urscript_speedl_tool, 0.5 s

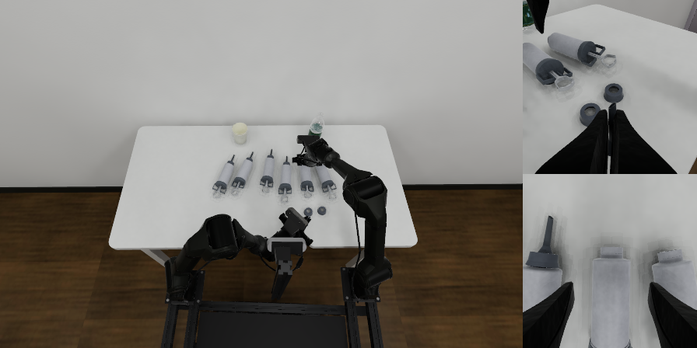R 193 1002 625, 0 95 31, 100 -1 3, 60. L 171 990 372, 68 41 62, 69 -4 -73, 5. Camera 1079, 0 87 50, 100 0 0

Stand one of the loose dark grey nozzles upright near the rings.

speedl(in_tool([0.001, 0.000, -0.001, 0.00, 0.00, 0.00]), a=5) # right
rq_move(93) # right
speedl(in_tool([-0.028, 0.033, 0.030, 0.04, 0.18, 0.08]), a=5) # left
rq_move(255) # left
